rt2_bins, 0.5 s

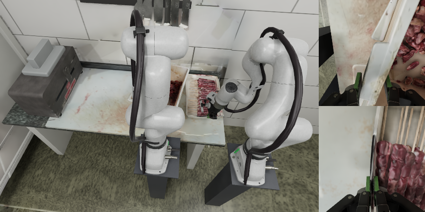R 321 -82 51, 5 15 -99, 98 18 7, 9. L 274 304 152, -3 -4 -100, 100 8 -3, 42. Camera -441 196 1189, 58 6 -81, 11 -99 1

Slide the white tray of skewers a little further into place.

0 129 132 124 128 128 125 255 135 94 122 124 139 150 255
